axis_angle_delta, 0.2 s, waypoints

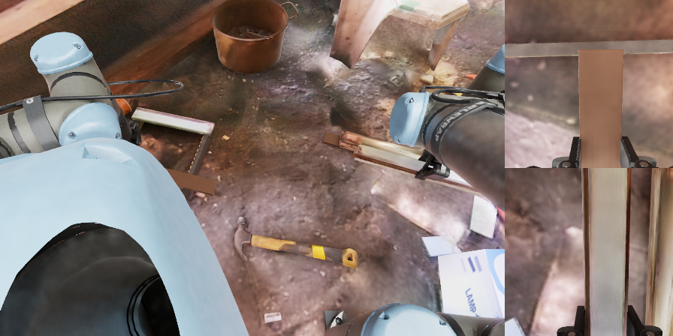R 359 -410 99, 0 0 -100, 94 -33 0, 36. L 369 267 95, -1 0 -100, 96 -27 -1, 36. Camera 6 1 701, 51 -2 -86, -1 -100 2

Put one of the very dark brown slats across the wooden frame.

right position: 3.8 0.1 -1.8; rotation: -0.63 -0.31 0.71 0.5; gripper: 2.4
left position: -0.8 4.9 0.1; rotation: 0.70 0.10 0.70 0.7; gripper: 2.3
